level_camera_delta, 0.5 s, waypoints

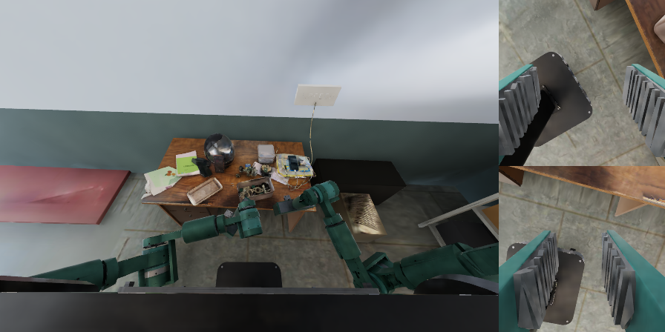R 175 746 310, -5 96 26, 98 0 21, 28. L -70 745 248, -22 97 14, 52 -1 85, 54. Base. Camera 1084, 0 79 61, 100 0 0

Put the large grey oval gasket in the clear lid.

R500499501501501500499 L501499501500500500501 B524491500
